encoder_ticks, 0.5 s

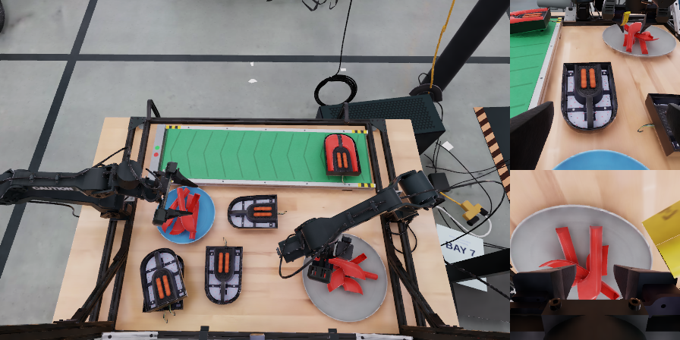R joints 22 111 77 -73 -17 -144, -151 -216 69, -15 -35 -93, 96 -29 -4, 50. L joints 4 32 21 -11 8 3, -11 191 188, -9 -92 -37, -100 10 1, 79. Camera -299 3 1034, 41 1 -91, 1 -100 0
2301,3312,2920,1214,1857,405,50,2088,2408,2283,1921,2143,2082,79

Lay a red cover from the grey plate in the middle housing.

2314,3321,2859,1285,1848,415,36,2088,2408,2283,1921,2143,2082,80
